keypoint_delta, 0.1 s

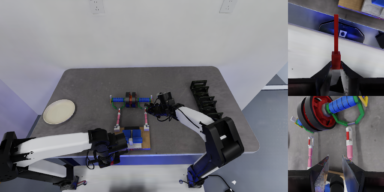R 26 701 471, -57 70 42, 77 64 -3, 20. L -151 709 185, 0 100 -6, 96 1 28, 14. Camera 815, 0 76 64, 100 0 0

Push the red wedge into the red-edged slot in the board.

R495506507520502523513496517 L534514500489499492514500504
